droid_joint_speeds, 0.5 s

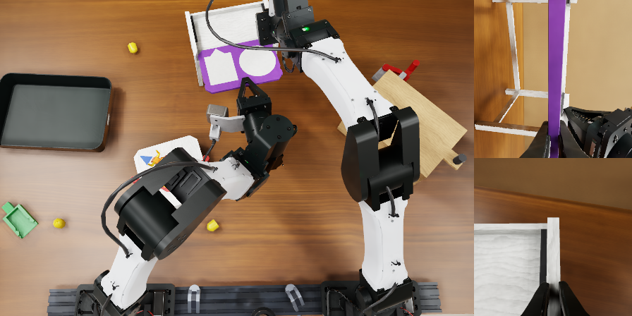R joints 19 132 112 -24 5 4, 593 -62 146, 71 15 -69, 20 -98 -1, 10. L joints -45 123 59 51 -58 -101, 439 -3 133, 97 21 -13, 12 3 99, 7. Camera 29 22 903, 30 0 -95, -1 -100 0

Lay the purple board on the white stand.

[0.00, 0.00, 0.00, 0.00, 0.01, 0.00, 1.00, 0.05, 0.03, 0.06, -0.01, 0.05, 0.01, 0.95]
